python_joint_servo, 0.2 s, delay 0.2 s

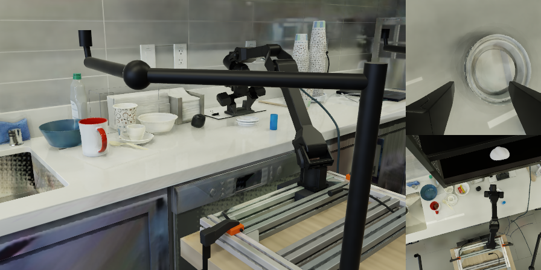R joints -16 128 120 -62 13 1, 486 -174 70, 26 -30 -92, -34 -92 20, 52. Camera -594 855 397, 76 -59 -28, -61 -79 0
arm.servo_j([-0.271, 2.241, 2.095, -1.076, 0.221, 0.013])
arm.gripper.move(0.052)

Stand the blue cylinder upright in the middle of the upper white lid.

arm.servo_j([-0.486, 1.971, 1.728, -0.959, 0.065, 0.003])
